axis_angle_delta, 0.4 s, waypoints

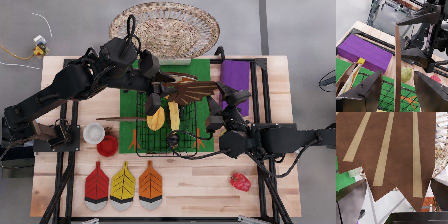R 137 -151 341, 87 40 -29, 39 -20 90, 66. L 143 -19 392, -1 -88 -48, -92 -18 35, 31. Camera -2 -3 920, 13 -1 -99, 0 -100 1

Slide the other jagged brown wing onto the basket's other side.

right position: 0.0 0.0 0.0; gripper: 2.5
left position: -0.1 -2.9 -1.4; rotation: -0.03 -0.45 -0.89 0.7; gripper: 3.2
